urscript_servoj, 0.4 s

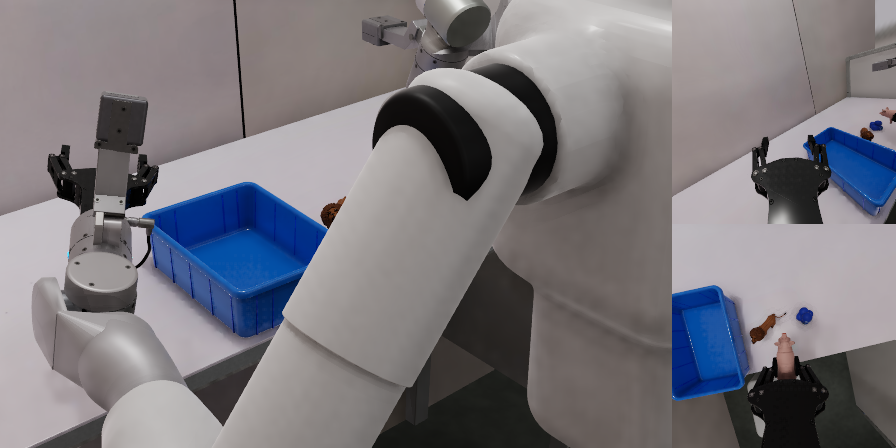R joints 64 40 -70 -94 137 30 -79, 509 -175 121, 38 -4 -93, -14 -99 -1, 28. L joints -1 39 11 -99 -27 -7 -13, 545 211 234, 88 -47 7, -45 -87 -21, 72. Camera -411 637 713, 69 -54 -48, -61 -79 0
servoj([1.1227, 0.6998, -1.2132, -1.6371, 2.3883, 0.5158, -1.3730]) # right
rq_move(156) # right
servoj([-0.0257, 0.6769, 0.1910, -1.7317, -0.4698, -0.1284, -0.2211]) # left
rq_move(0) # left

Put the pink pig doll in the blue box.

servoj([1.1396, 0.6602, -1.2253, -1.6028, 2.3892, 0.5093, -1.3865]) # right
rq_move(255) # right
